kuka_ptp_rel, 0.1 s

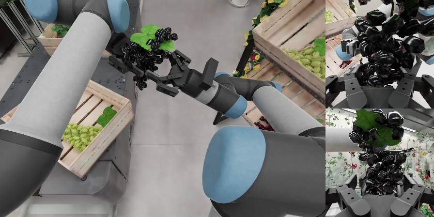R joints -190 -61 90 -279 -24 64, 546 18 461, 30 87 38, 93 -35 7, 85. L joints -192 -63 55 -46 -151 129, 561 44 433, -46 -80 -39, -87 50 1, 60. Camera 148 -9 800, 57 0 -82, 0 -100 0

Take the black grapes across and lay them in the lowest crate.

R: PTP_REL {A1 0.23, A2 0.03, A3 -0.02, A4 0.46, A5 -0.09, A6 -0.52}
L: GRIP(20.3)
